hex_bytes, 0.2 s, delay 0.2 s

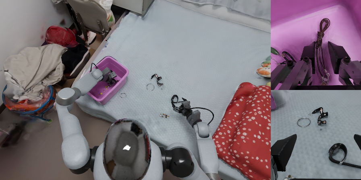R 334 1143 450, -33 44 83, 93 0 37, 90. L -150 1312 692, 42 87 27, 53 2 -85, 23. Camera 1337, 2 91 42, 100 -2 0

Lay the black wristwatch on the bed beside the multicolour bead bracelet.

7DB83A84688070479115D8B37F86D28068097FFC23
